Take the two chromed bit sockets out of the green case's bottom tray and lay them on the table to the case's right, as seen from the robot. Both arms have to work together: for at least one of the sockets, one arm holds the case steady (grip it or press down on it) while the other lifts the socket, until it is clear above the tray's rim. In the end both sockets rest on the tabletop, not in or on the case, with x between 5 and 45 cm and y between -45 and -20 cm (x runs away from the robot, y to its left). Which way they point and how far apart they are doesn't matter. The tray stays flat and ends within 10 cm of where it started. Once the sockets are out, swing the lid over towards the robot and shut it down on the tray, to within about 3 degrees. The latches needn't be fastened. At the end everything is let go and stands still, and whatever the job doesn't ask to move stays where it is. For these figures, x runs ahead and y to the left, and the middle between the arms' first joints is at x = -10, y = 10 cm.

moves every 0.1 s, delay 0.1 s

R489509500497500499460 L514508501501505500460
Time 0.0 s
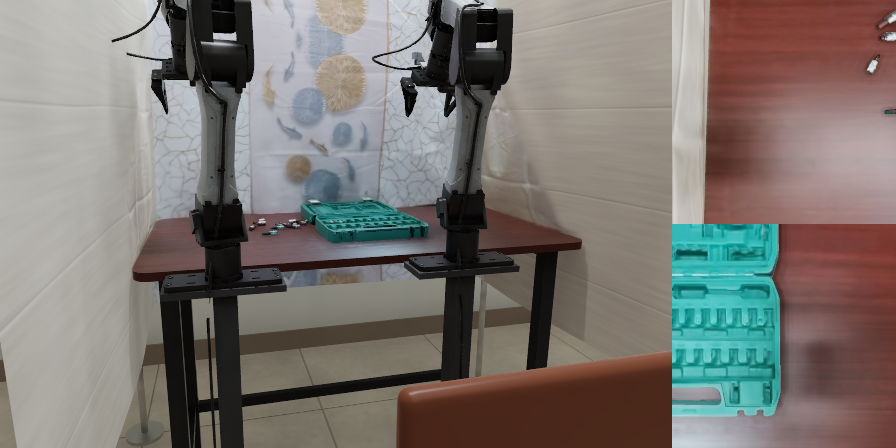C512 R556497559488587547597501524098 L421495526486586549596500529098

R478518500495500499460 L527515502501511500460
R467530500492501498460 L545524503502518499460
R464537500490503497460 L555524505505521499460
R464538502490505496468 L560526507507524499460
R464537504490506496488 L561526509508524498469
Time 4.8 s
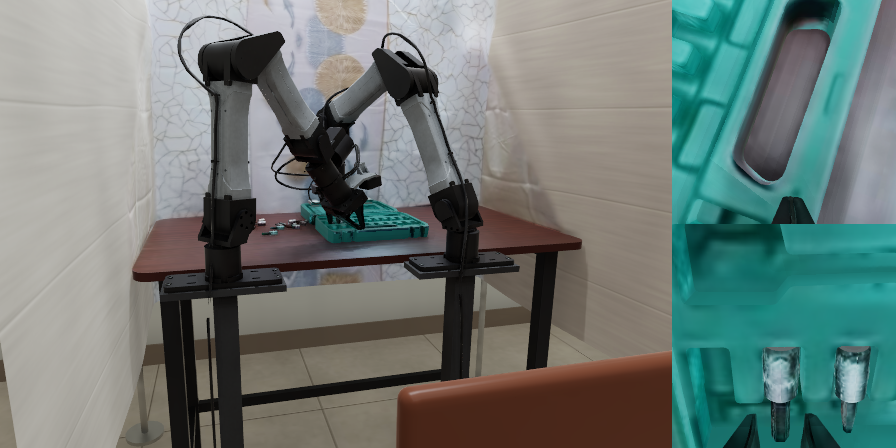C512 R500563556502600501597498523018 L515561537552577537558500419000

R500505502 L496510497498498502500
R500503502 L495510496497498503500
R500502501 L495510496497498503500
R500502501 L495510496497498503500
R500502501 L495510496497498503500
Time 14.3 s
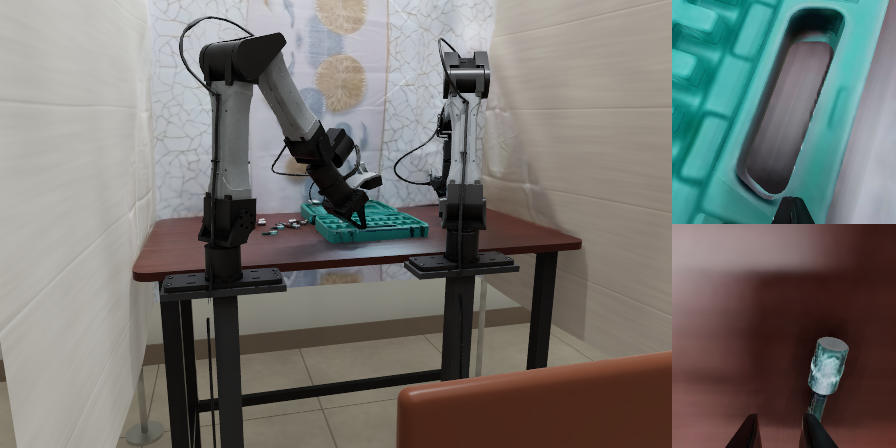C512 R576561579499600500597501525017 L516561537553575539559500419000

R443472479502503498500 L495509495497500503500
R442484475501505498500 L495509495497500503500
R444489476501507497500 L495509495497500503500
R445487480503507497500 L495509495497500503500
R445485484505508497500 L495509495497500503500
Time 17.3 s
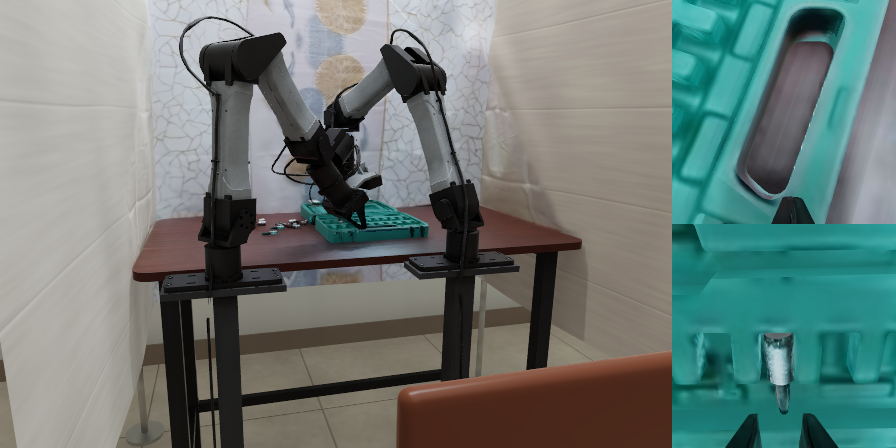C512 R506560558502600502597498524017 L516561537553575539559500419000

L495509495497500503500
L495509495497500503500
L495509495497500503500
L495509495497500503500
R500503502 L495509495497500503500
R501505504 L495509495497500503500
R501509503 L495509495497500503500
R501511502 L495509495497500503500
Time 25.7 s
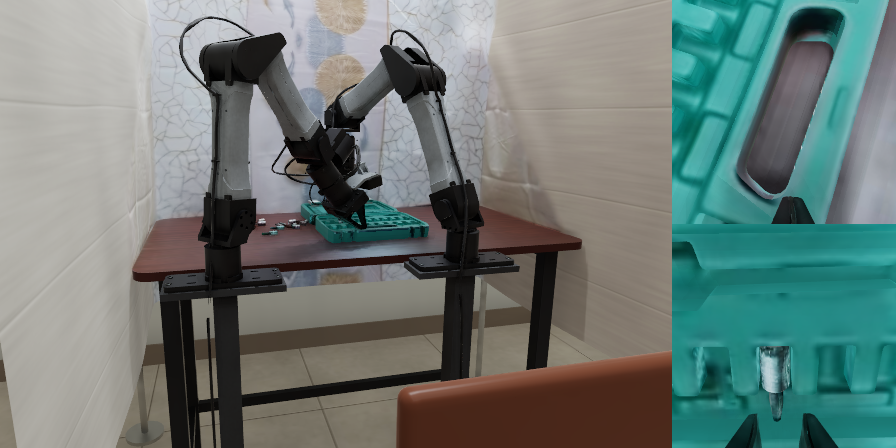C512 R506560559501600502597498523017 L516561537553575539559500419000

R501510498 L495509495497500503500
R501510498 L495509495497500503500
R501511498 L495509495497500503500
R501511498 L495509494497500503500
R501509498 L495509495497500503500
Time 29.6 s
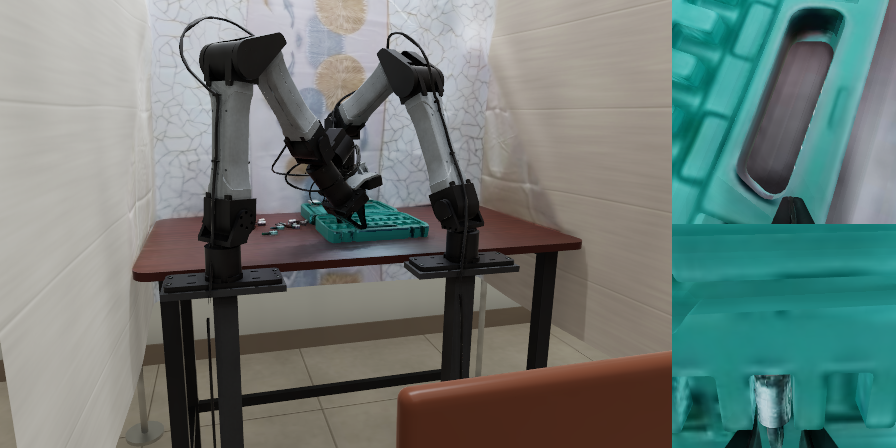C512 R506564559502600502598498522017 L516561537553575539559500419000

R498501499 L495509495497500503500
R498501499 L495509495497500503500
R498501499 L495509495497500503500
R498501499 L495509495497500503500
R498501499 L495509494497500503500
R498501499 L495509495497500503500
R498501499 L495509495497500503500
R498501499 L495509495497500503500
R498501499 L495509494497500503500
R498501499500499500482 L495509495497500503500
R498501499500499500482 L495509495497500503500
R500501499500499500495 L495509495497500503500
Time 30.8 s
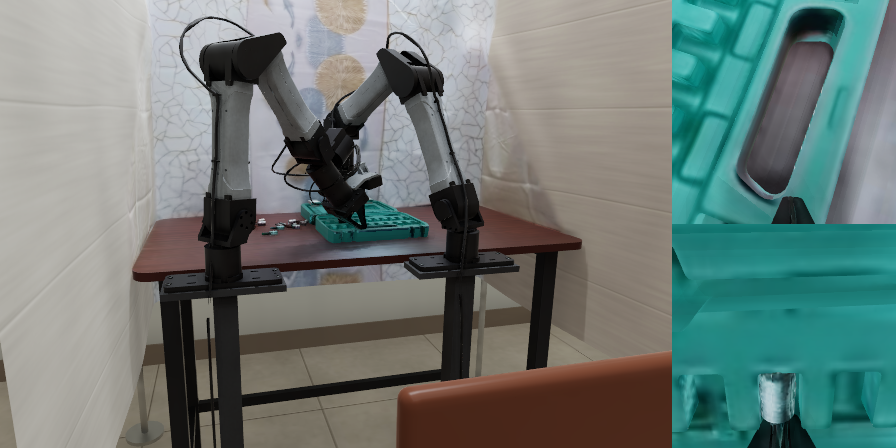C512 R505565559502600503597498523004 L516561537553575539559500419000

L495509494497500503500
L495509495497500503500
L495509495497500503500
L495509494497500503500
L494509494497500503500
L495509495497500503500
L495509494497500503500
L495509495497500503500
L494509494497500503500
L495509495497500503500
L495509495497500503500
L494509494497500503500
L494509494497500503500
L494509494497500503500
L494509494496500503500
L494509494496500503500
R502500499 L494509494496500503500
R503499499 L494509494497500503500
R503497499 L494509494497500503500
R503496499 L494509494496500503500
R503494499 L494509494496500503500
R503493499 L494509494496500503500
R502493499 L494509494496500503500
R502493500 L495508495497500503500
R502493500 L495508495497500503500
R502493500 L495508495497500503500
R502493500 L495508495497500503500
R502493500 L495508495497500503500
R502493500 L495508495497500503500
R502493499 L495508495497500503500
R501494500 L495508495497500503500
R501494500 L495508495497500503500
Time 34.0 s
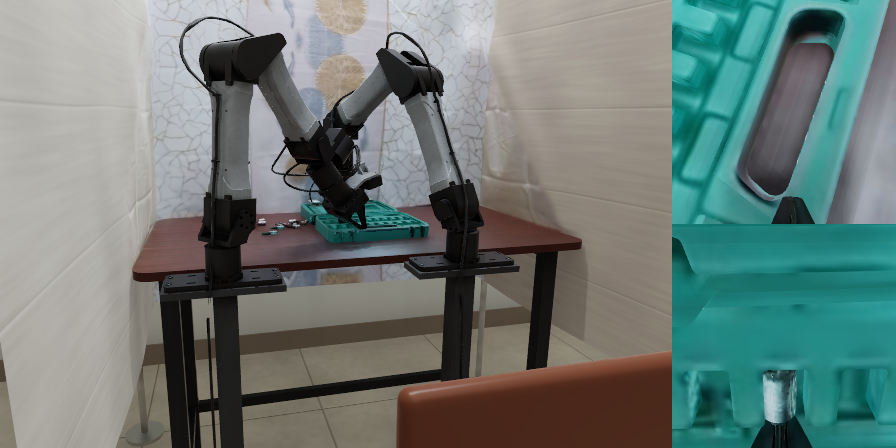C512 R505564558502600502597498523003 L516561537554575539559500419000

R500494500 L495508495497500503500
R500494500 L495508495497500503500
R500494500 L495508495497500503500
R500496501 L495508495497500503500
R500498502 L495508495497500503500
R500499502 L495508495497500503500
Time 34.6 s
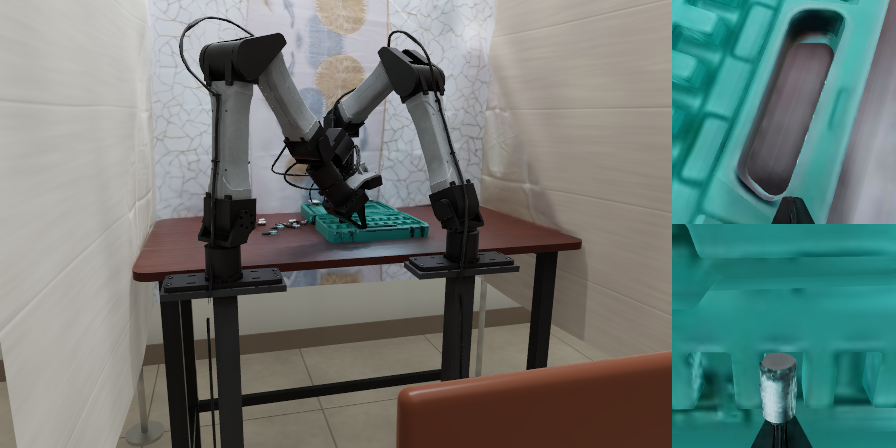C512 R505563558501600502597498524003 L516561537554575539559500419000

R500500502 L495508495497500503500
R499500502 L495508495497500503500
R499500502 L495508495497500503500
R500500502 L495508495497500503500
R499500502 L495508495497500503500
R499500502 L495508495497500503500
R499500502 L495508495497500503500
R499500502 L495508495497500503500
R499492502 L495508495497500503500
R499484502 L495508495497500503500
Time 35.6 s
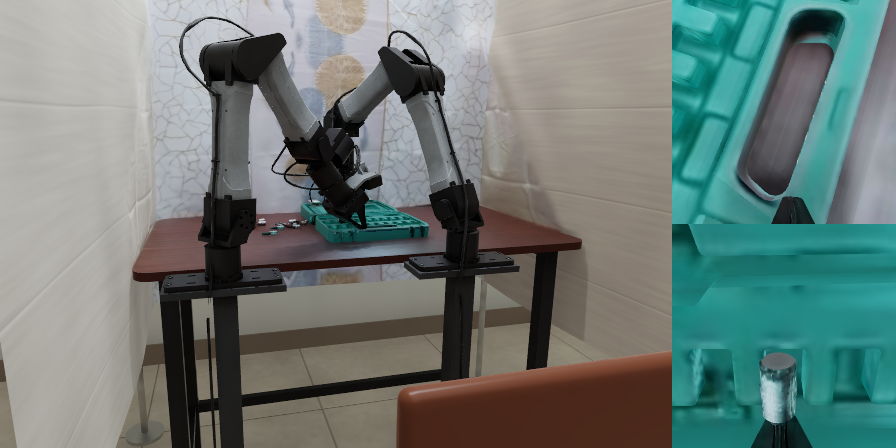C512 R505563558502600502597498524003 L516561537554575539559500419000

R499475502 L495508495497500503500
R501468500 L495508495497500503500
R502476498 L495508495497500503500
R503486496 L495508495497500503500
R504497495 L495508495497500503500
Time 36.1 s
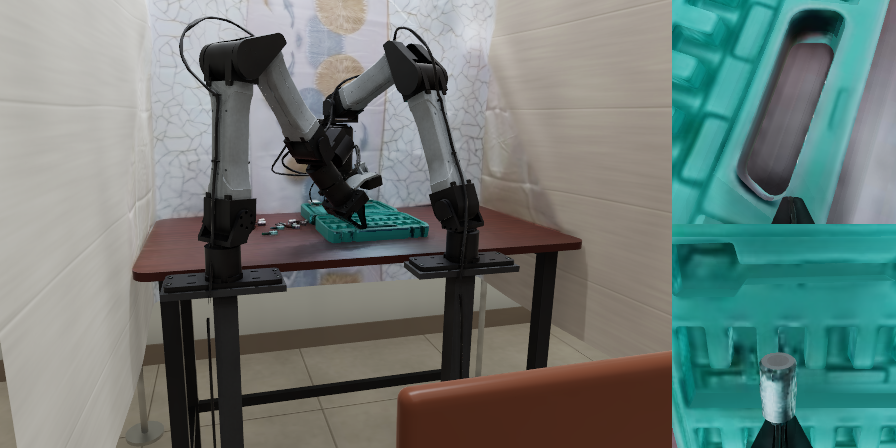C512 R504554559500600504597499524003 L516561537554575539559500419000

R504501496 L495508495497500503500
R502501498 L495508495497500503500
R502502499 L495508495497500503500
L495508495497500503500
L495508495497500503500
L495508495497500503500
L495508495497500503500
L495508495497500503500
L495508495497500503500
L495508495497500503500
L495508495497500503500
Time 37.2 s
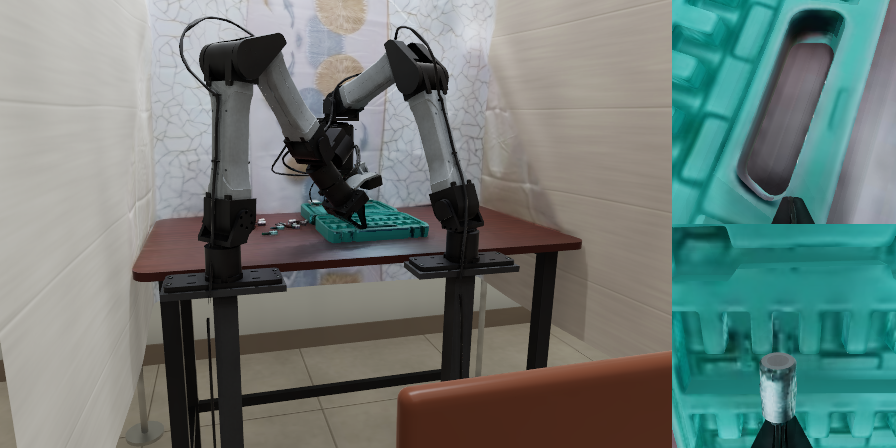C512 R505553558501600502597499524003 L516561537554575539559500419000

R514500504 L491493495497494503500
R528499508 L487479494498488502500
R546498514 L482467501499480502540
R557496519 L479456511501475500540
R561496521502498501497 L482456536505472497531
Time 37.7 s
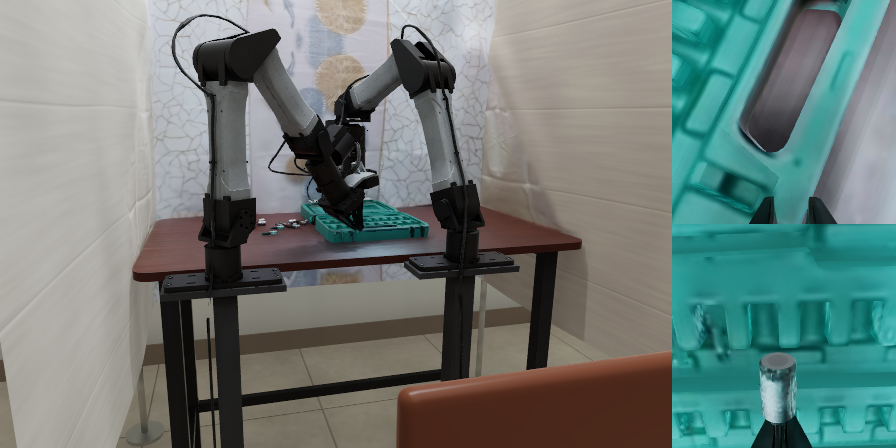C512 R515554560502600501598498521003 L512561534545580540567499426025

R562497521501496501497 L485457555509471495506
R561498520501494501497 L486462570511471494500
R561499519501493501497 L482471577510470495500
R561499518501493501497 L482474579510470495500
R561498518501493501497 L483472580512470495500
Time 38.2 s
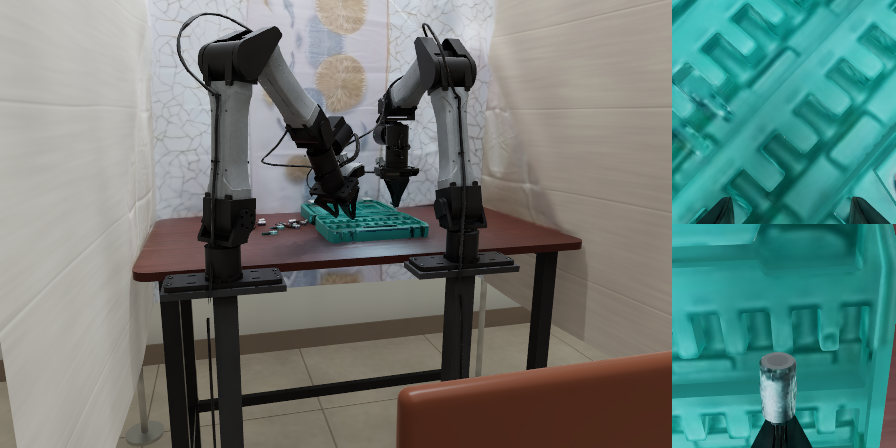C512 R539553567501600501598498518003 L504557548529581551586502449043

R561498519501493500497 L483470579513471494500
R561498520501493500497 L482469580514470494500
R552509520501493500497 L480469580513470495500
R544524517500493500497 L479470579513470495500
R524537510498493500497 L477470577513470496500
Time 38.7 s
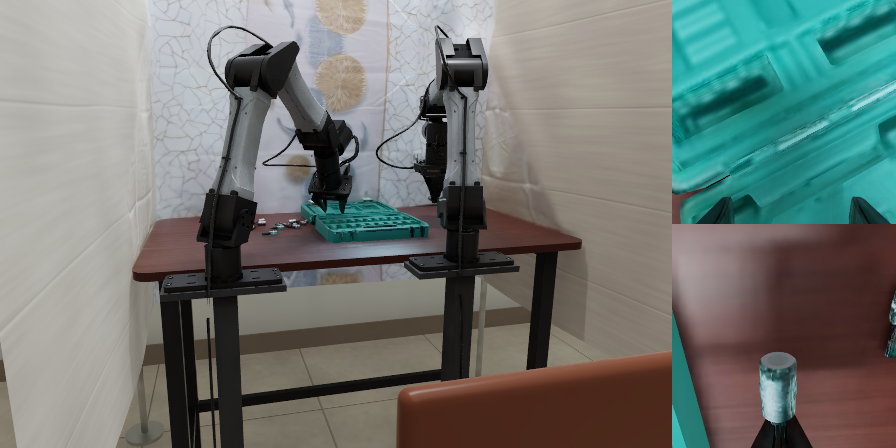C512 R566551574501600504598498517003 L497558573509579561598504481043

R510542508499494501497 L475471575512470496500
R502537505499495501497 L474473573511470497500
R501530505500496501497 L474475571511471497500
R500524506 L475479561509479498500
R499523505 L477483551508487499500
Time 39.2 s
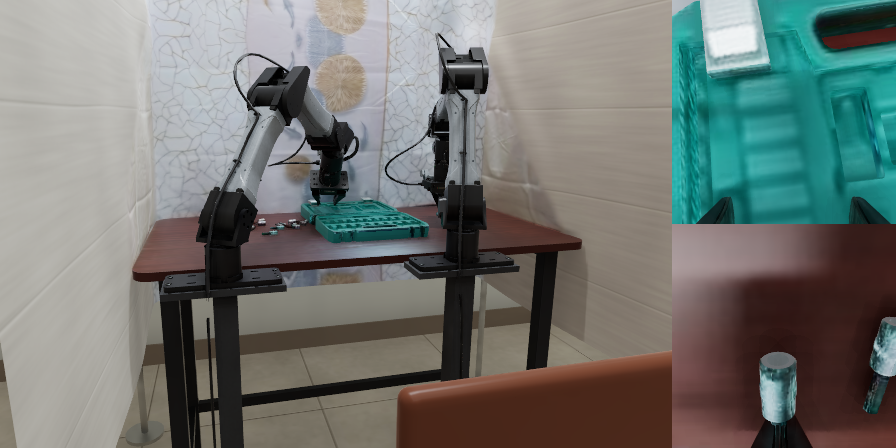C512 R572563576501600503598498522003 L490558602486574566598503518043

R499520503 L480483538506492499500
R499517502 L485481532506495499500
R499512502 L491477524507497499500
R499511501 L494474518508498498500
R499511500497499501497 L495473514508498498500
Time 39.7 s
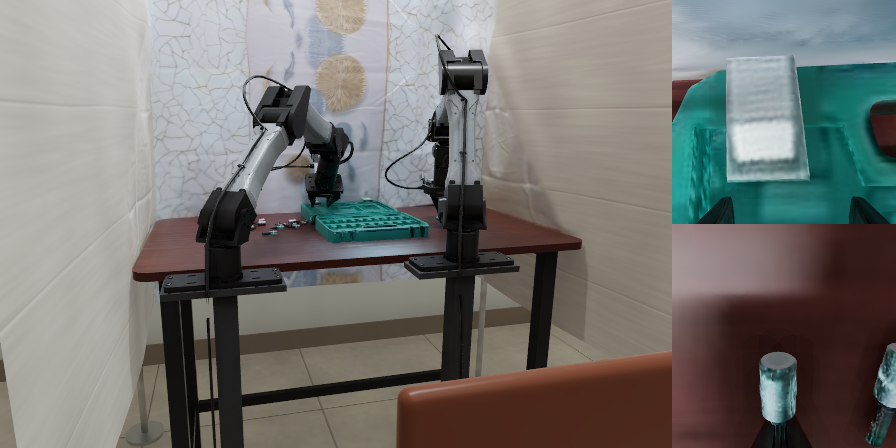C512 R572566577501600505597498523003 L486561612480574564597504525043

R499511500497499501497 L495472515508498498500
R499509500 L495472515508498498500
R499504501 L495472515509498498500
R499502502 L496474514508498498500
R499502502 L497480510507499499500
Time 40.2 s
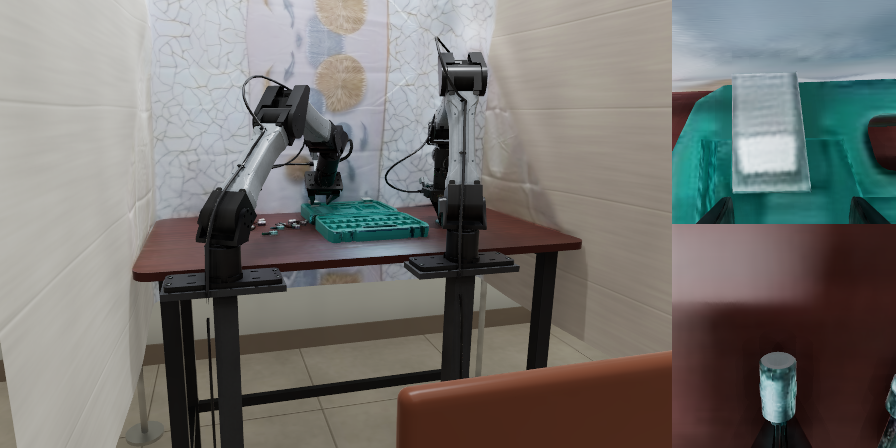C512 R572568576501600503597498523003 L485560613480573565596503526043

R500502502 L499482508506499499500
R500502501 L501486505504500499500
R499502500 L501489503
R499502500 L501490502
R499502500 L501492501
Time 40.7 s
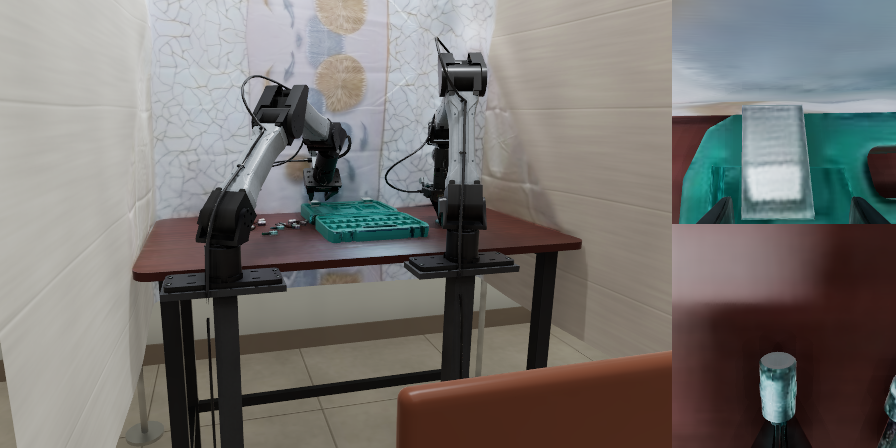C512 R572568577501600502597498524003 L484557615480571567596501527043

R499502500 L501493500
R499502500 L501493500
R499502500 L501494500
R500502500 L501496500
R500502500
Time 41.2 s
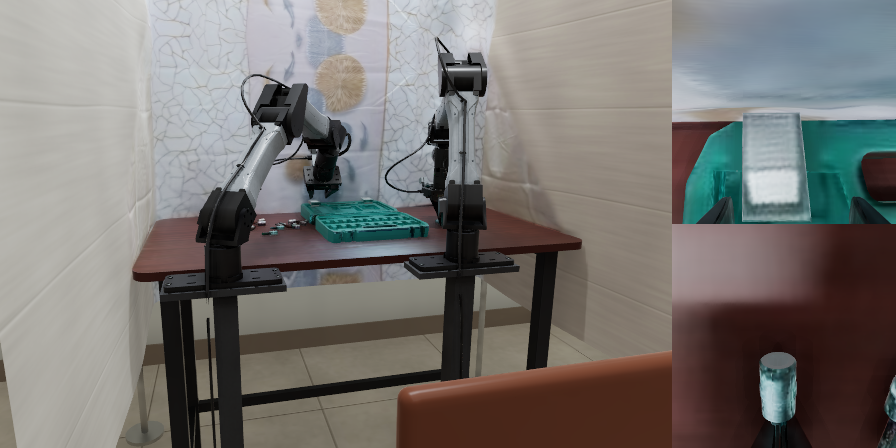C512 R572568577501600502597498524003 L484555615480570568596501527043

R500502500
R499502500 L500502499
R499502500 L500502499
R499502500
R499502500
R499502500 L500502499
R499502500
R499502500
R499502500
R500502500500500500519 L497506501
R500502500500500500519 L494510503
R500502500500500500515 L492513504500499500500
R504502501 L492517504
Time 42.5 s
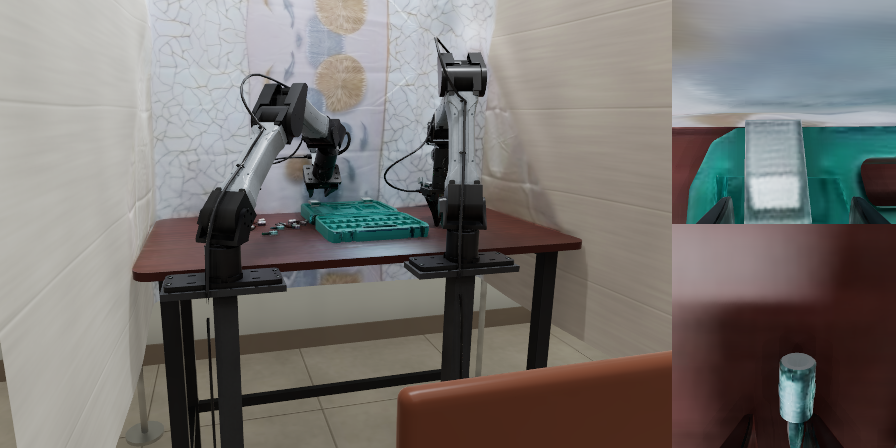C512 R571568576499600502597501524020 L484555616480570569596500528043

R504491501 L494521503
R505480501 L497523502
R508466503501501497540 L499526502497501501500
R511453504501501497540 L500529501496501501500
R511455501500501498540 L499530501496501501500
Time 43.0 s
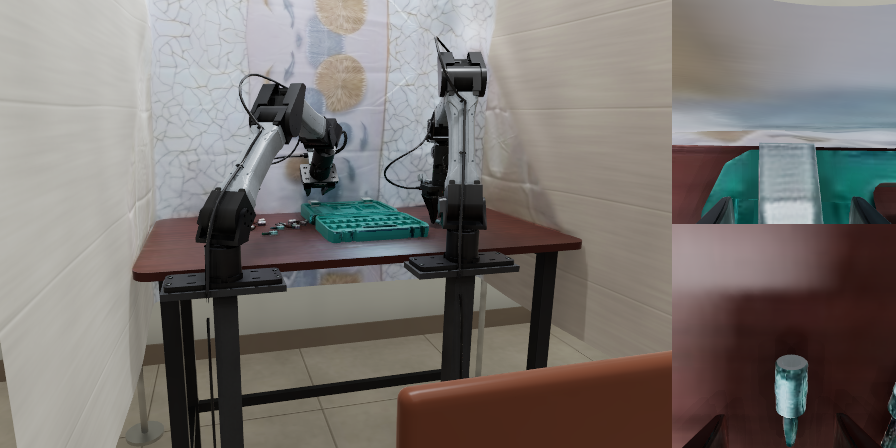C512 R571564578499600502597501524050 L482554618480568571596498529043

R518455500500501498537 L499531500495501501500
R521458498499500498528 L499531500495501501500
R522459499499500498509 L500531499495501501500
R516469496 L500531499495501501500
R513477493496499498500 L500531499495501501500
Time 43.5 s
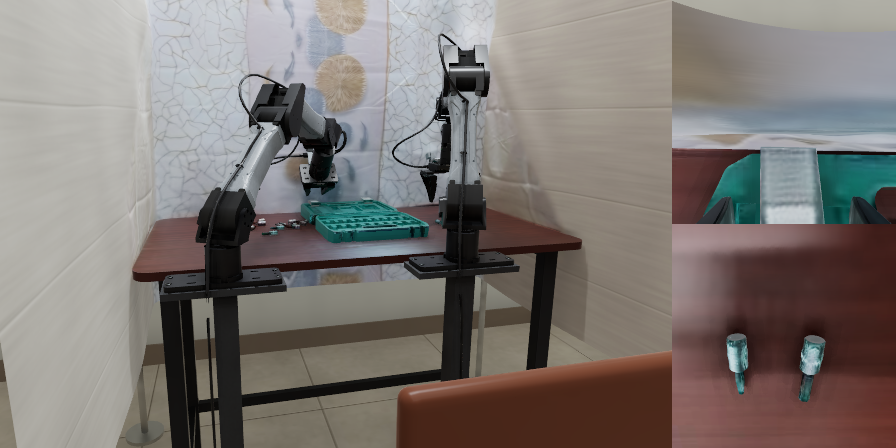C512 R577551583499600506597499523097 L482554618480567571596498529043

R511482492495499499500 L500528499495501501500
R513480495497500499500 L500517499497500501500
R513479496 L500504500
R511480495 L500497500
R509482495 L500497500
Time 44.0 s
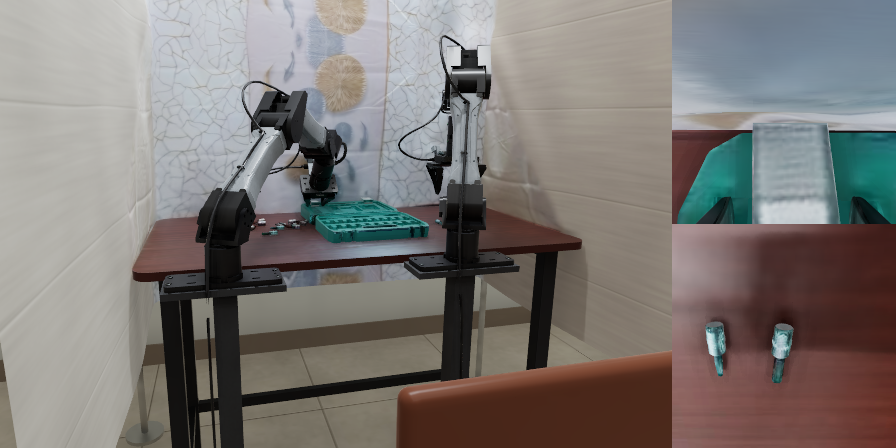C512 R581546585499600504597500523097 L482562618480570568596500528043

R508484495 L500497500
R508484495 L500497500
R509483495 L500497500
R507485494 L500497500
R506487493 L500497500
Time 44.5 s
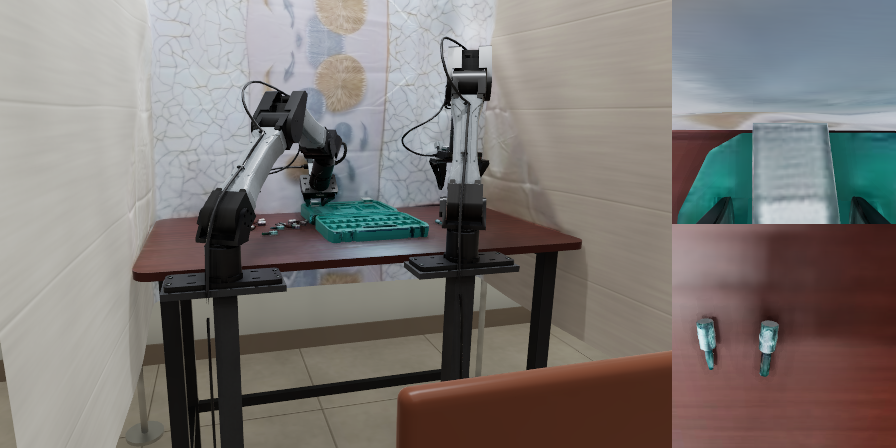C512 R583544586499600504597500524097 L482562618480570568596500528043

R504489492 L500498500
R504490493 L500498500
R504490494 L500498500
R504490494 L500498500
R504490495 L500498500
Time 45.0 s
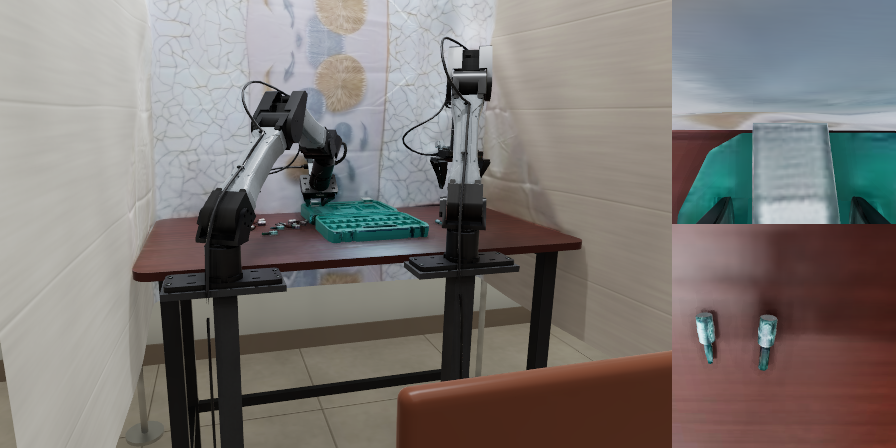C512 R583543585499600503597500524097 L482562618480570568596500528043

R503491497 L500498500
R501492498 L500498500
R500493499 L500498500
R500494500
R500494501 L500498500
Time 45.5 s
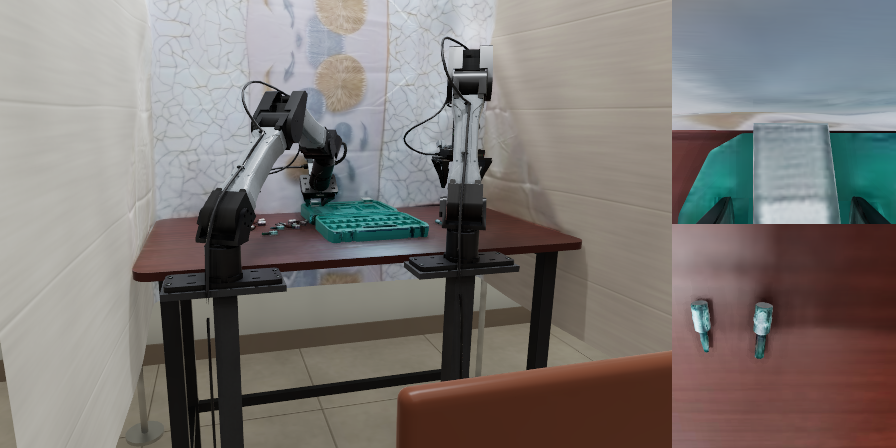C512 R584542584500600501597500523097 L481562618479570568596501528043

R499495501
R499496501
R499498501
hold
hold
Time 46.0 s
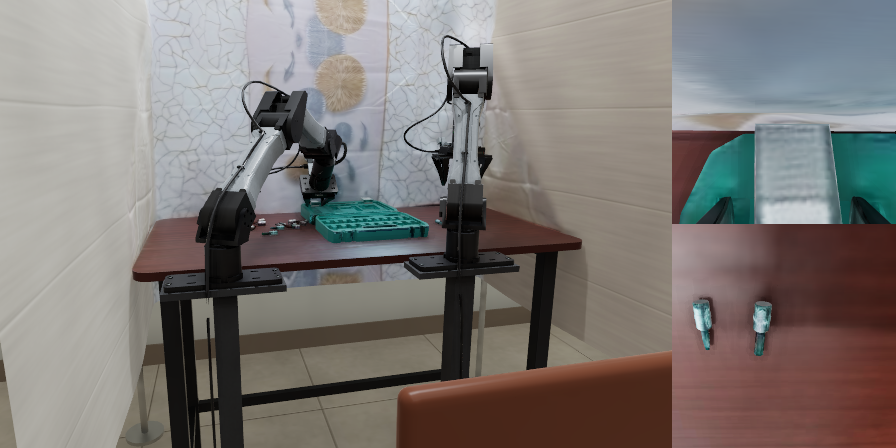C512 R584541584500600503597499523097 L481562618479570568596501529043

hold
L500499500500501500471
L500498500500500500471
L500499500500500500484
L500498500500500500486
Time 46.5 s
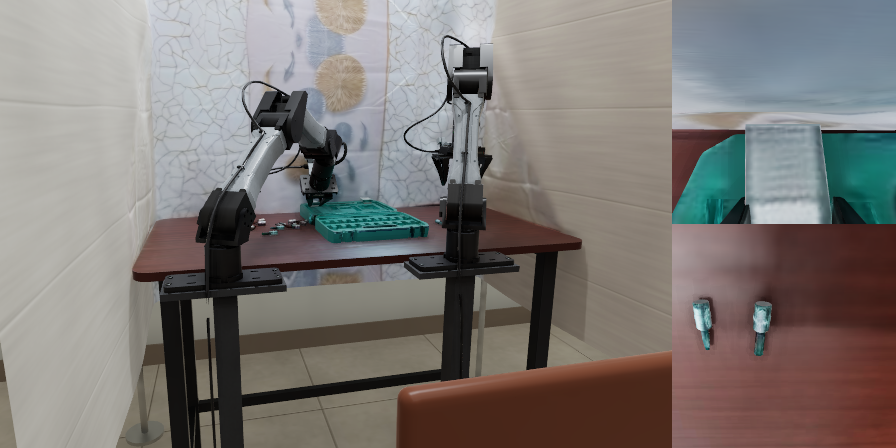C512 R584541584500600503597499523097 L482562618479570568596501528030

L500498500500500500486
L500499500500500500486
L500493500
L500488500
L501476499
L502466497
L503453493
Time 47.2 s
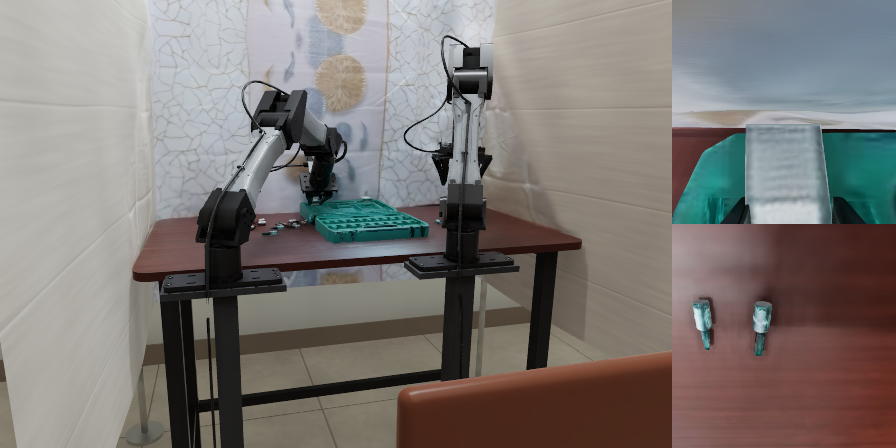C512 R584541584500600503597499523097 L481561617479571567596501529030

L503441488
L504429481
L507421474503501501490
L511422466503501501490
L513428461503501500490
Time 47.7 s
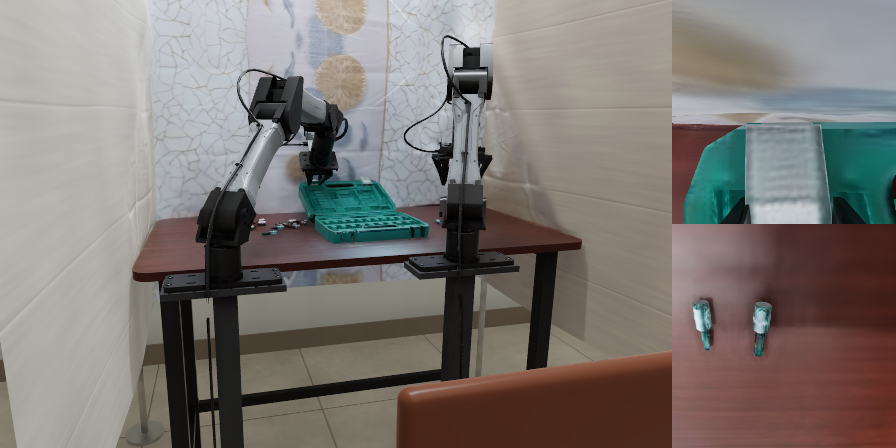C512 R584541584500600503597499523097 L482543612478572566595501530030

L515437455
L515446450
L514459451
L514469453
L512478459
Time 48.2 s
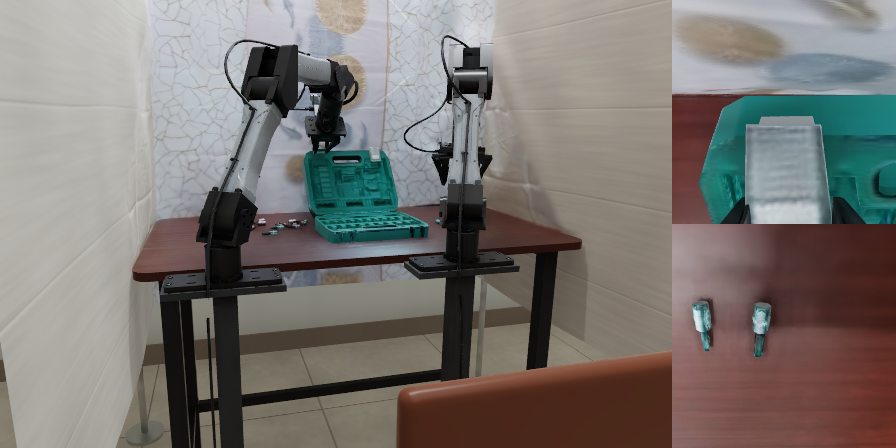C512 R584541584500600503597499523097 L487520595479570568596501529030

L512484459
L513487458
L513489458
L513493456
L513496455
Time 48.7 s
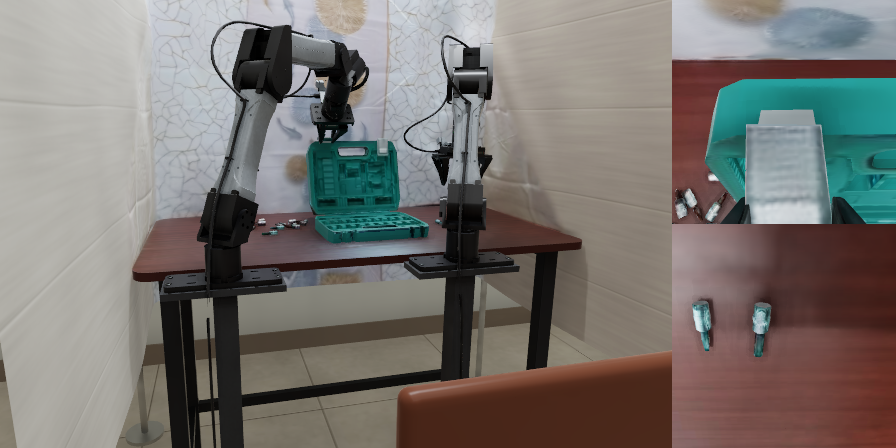C512 R584541584500600503597499523097 L491513581479570568596501529029

L513499456
L513503456
L513507457
L512509458
L512513459
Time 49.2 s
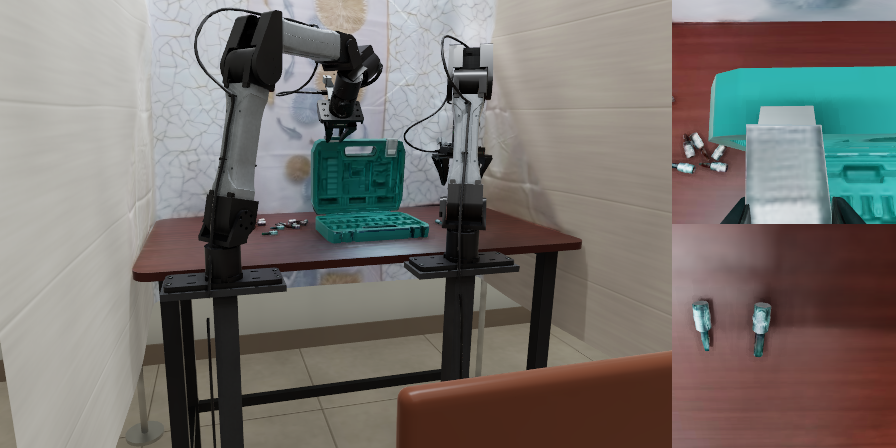C512 R584541584500600503597499523097 L497512562479570568596501529029

L512517459
L511519461
L511523462
L511527463
L510528465
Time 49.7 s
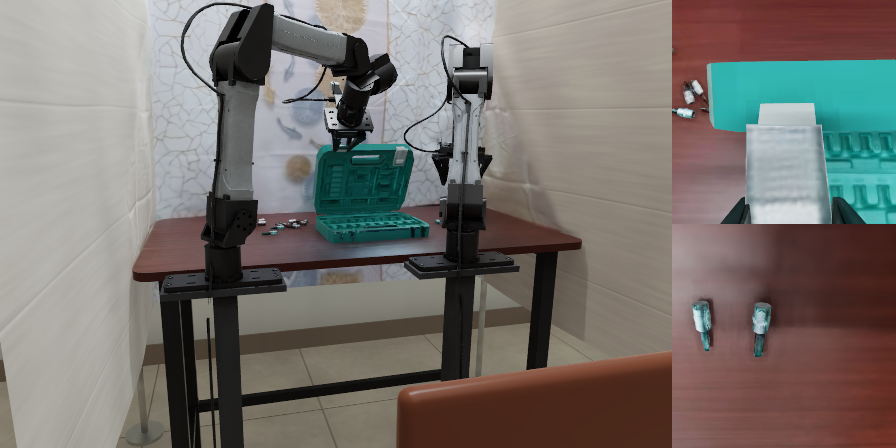C512 R584541584500600503597499523097 L501517546479570569596501528029

L509531467
L509534470
L508534472
L507536475
L506537478
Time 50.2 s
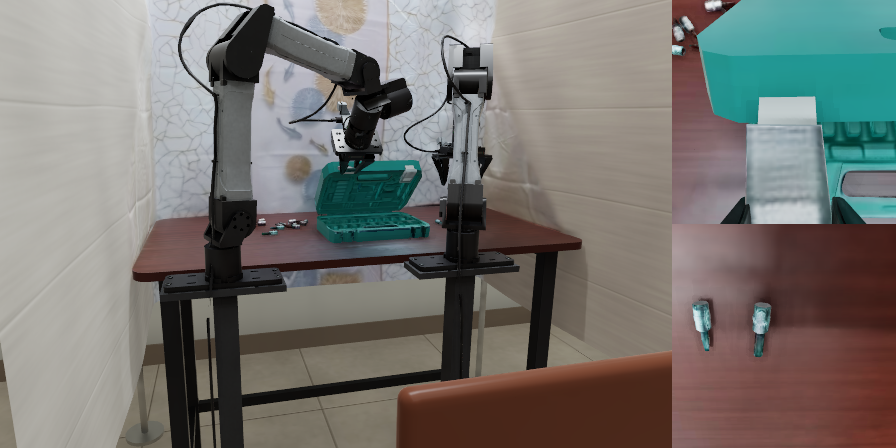C512 R584541584500600503597499523097 L506529532479571567596501528029

L504534482
L503536485503499500490
L503540487503498501490
L503536490503498501490
L503538493503498501490
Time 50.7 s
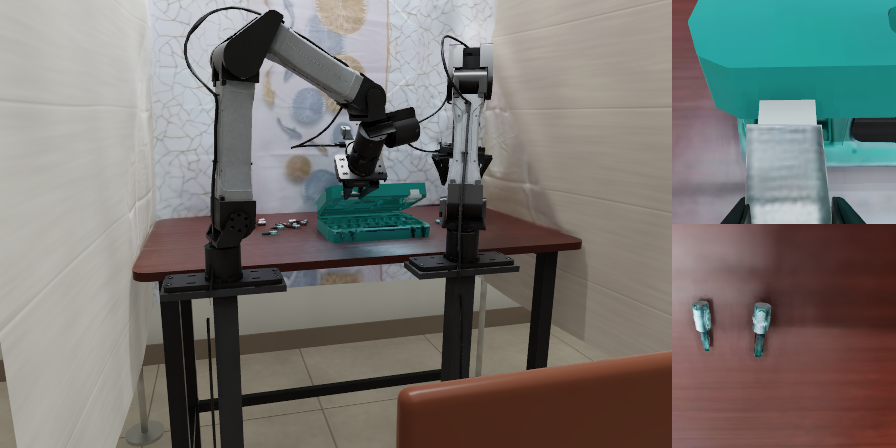C512 R584541584500600503597499523097 L508542524480571567596501527029

L501537495504498501490
L500532497504498501490
L499528499504498501490
L498524501504499501490
L497522501504499501490
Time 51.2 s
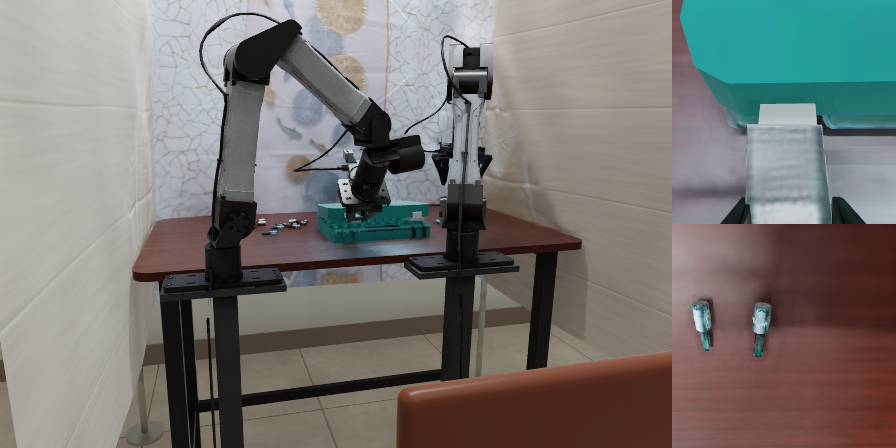C512 R584541584500600503597499523097 L509554521480572566596501528029

L497519502504499501490
L497516502504499502490
L497515501504499502490
L497515501504499502490
L497517501503499501490
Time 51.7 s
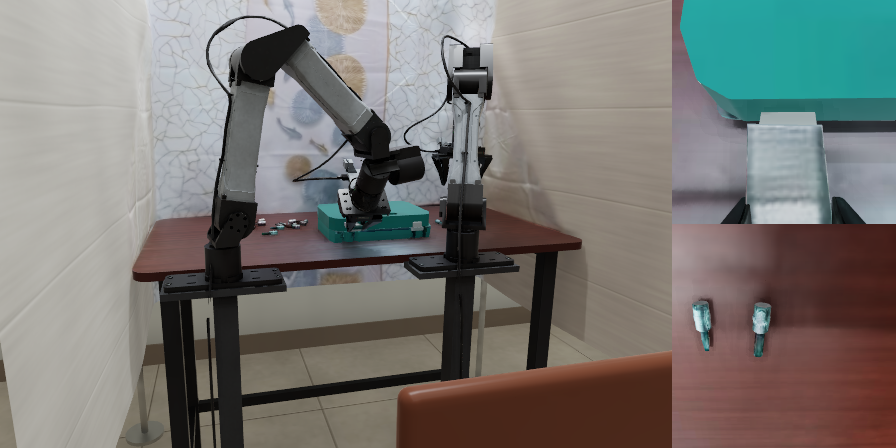C512 R584541584500600503597499523097 L509558521480571567596501528029

L497519500
L497521499
L497521498
L497520497
L497519497
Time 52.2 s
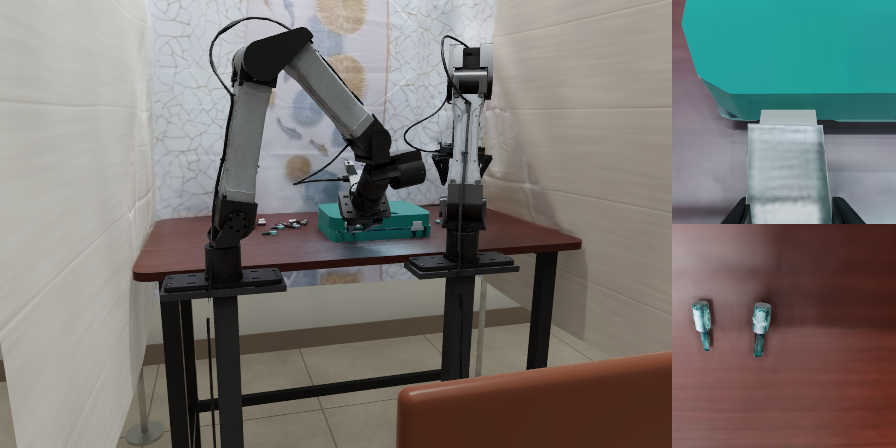C512 R584541584500600503597499523097 L509559522479568571596500528029

L497518496
L497518496
L497517496
L497515496
L497511497
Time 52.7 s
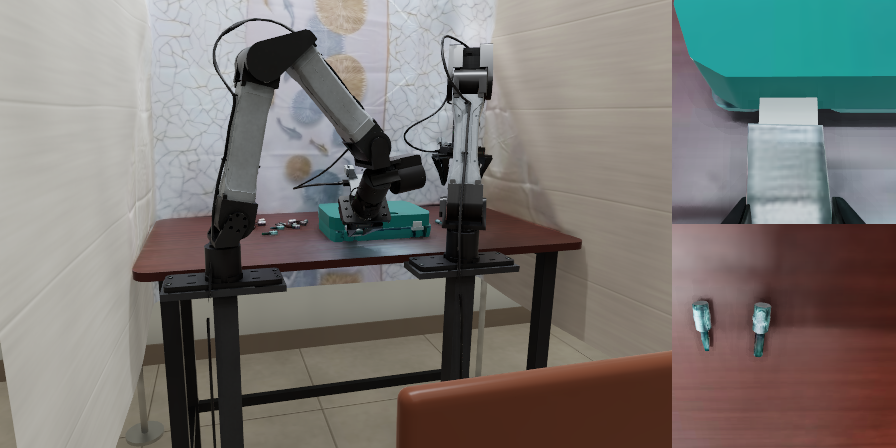C512 R584541584500600503597499523097 L509561522480567571596500528029

L497506496497499501490
L497505495497500501490
L497504495497500501490
L497503496
L497503497
L497503497
L497503497
L498503496
L498503496
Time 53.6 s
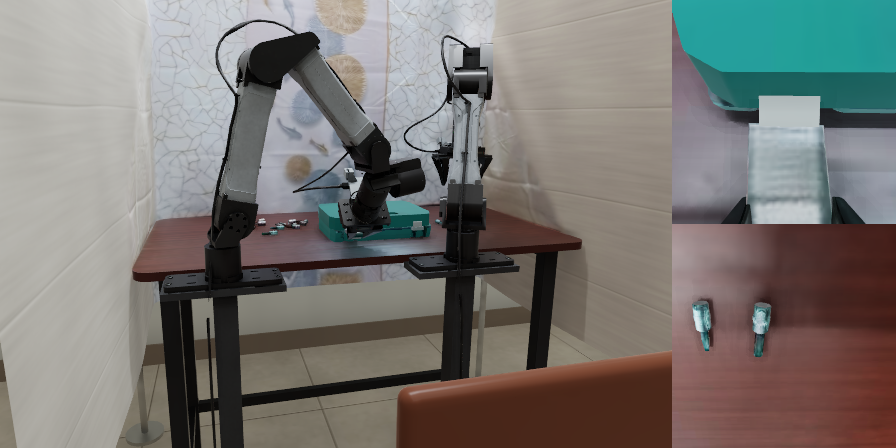C512 R584541584500600503597499523097 L509563522479567571596499528029

L498502497
L497502498
L497502498
L498501498
L498501498
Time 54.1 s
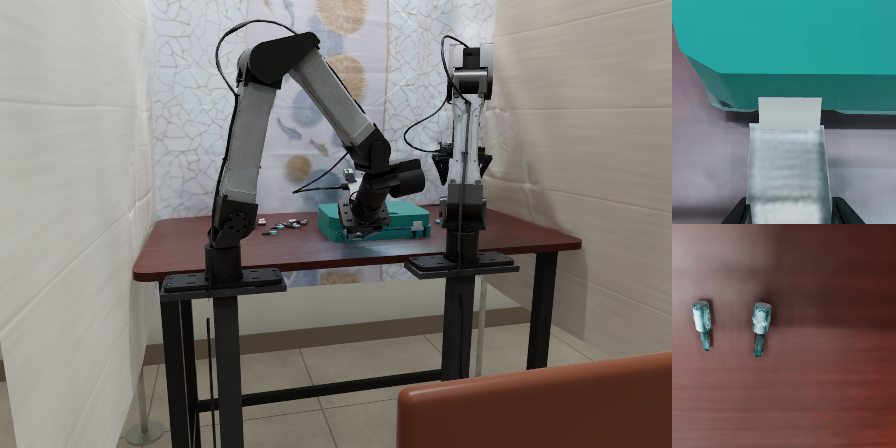C512 R584541584500600503597499523097 L509563522479568571596499529029

L498501499
L498500499
L498500499
L498501499
L498500499
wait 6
L499500500500500501526
L499500500500500501526
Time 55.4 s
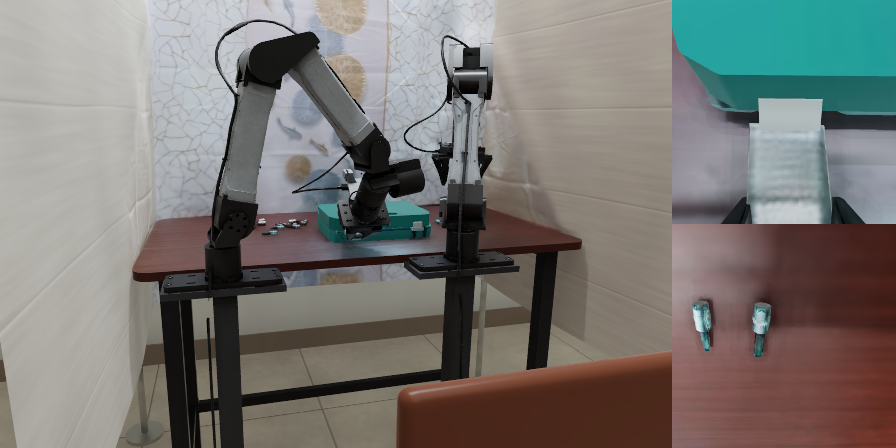C512 R584541584500600503597499523097 L509564521480569569596500529032

L500497503502500501519
L508490511507499498500
L510488512508499497500
L509488512508499497500
L508474510508499497500
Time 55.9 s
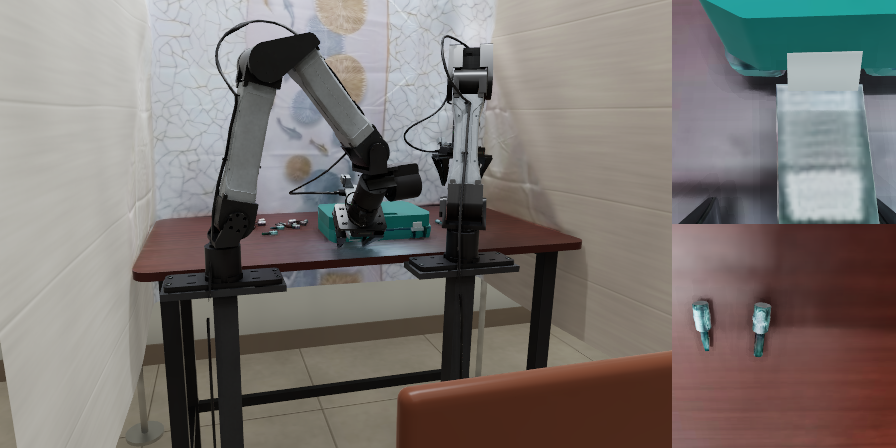C512 R584541584500600503597499523097 L507566519478573565596504528054

L506461508507499498500
L495443504505500499540
L484430501504499499540
L469425499503499500525
L461429498502500502505
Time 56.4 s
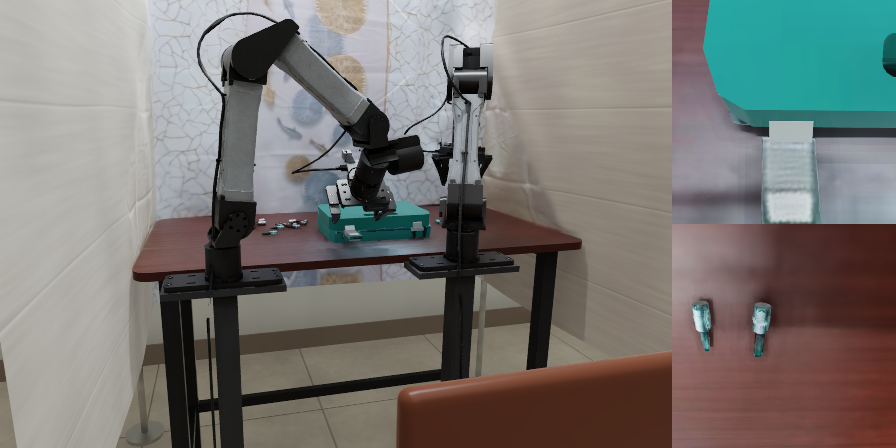C512 R584541584500600503597499523097 L508550520482570569596498528094

L466454499500500505500
L477477499500500506500
L488494499499500506500
L493498500500500504500
L495498501
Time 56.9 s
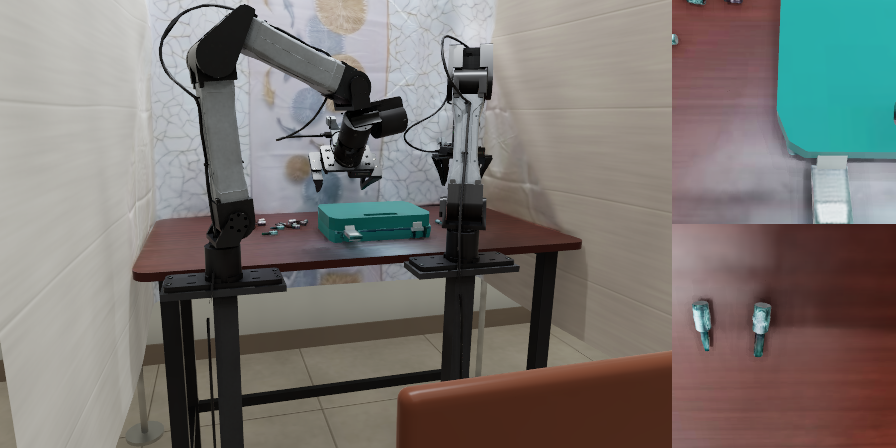C512 R584541584500600503597499523097 L500535520480570569596499528097

L497497502
L498497502
L498498502
L499498502
L500498501
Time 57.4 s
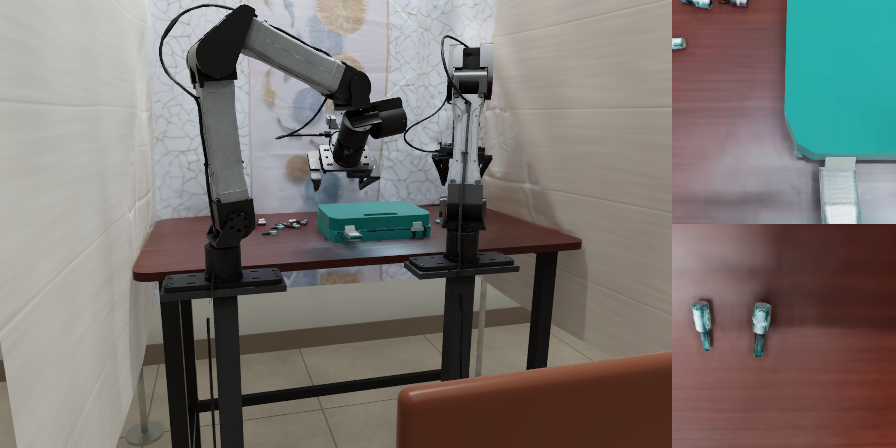C512 R584541584500600503597499523097 L499535520479569569596501528097

hold
hold
hold
hold
hold
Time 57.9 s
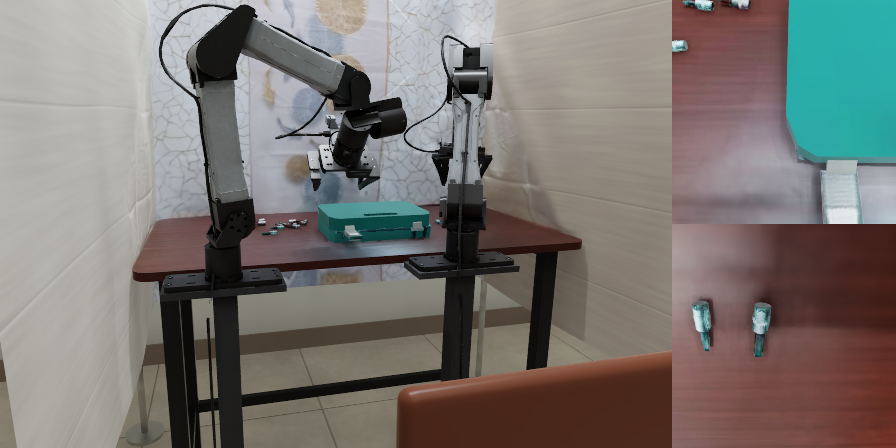C512 R584541584500600503597499523097 L499535520479569569596501528097

hold
hold
hold
hold
hold
